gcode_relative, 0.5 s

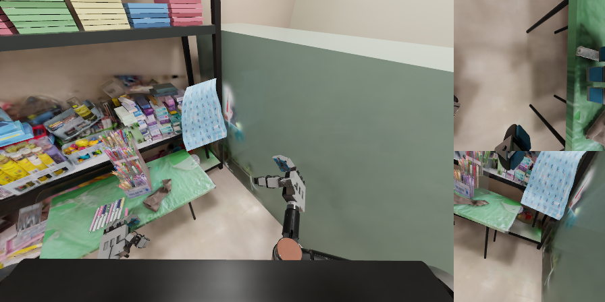R 532 -169 320, 40 72 -57, -63 66 40, 140, tips -102 -33 150, -162 -198 129, -134 -218 125, -104 -235 124. L 382 419 29, 8 -16 -98, 55 83 -9, 116, tips -103 46 145, -136 174 141, -107 190 140, -89 225 131. Base. Camera 127 -2 856, 73 0 -69, 0 -100 1

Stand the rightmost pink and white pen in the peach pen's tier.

T1 G91 G1 X0.0 Y0.0 Z0.0 A0.0 B0.0 C0.0 S141.5
T2 G91 G1 X-21.4 Y-7.2 Z-0.3 A0.0 B0.0 C0.0 S114.1
M100 (base) 0.0 0.0 0.2
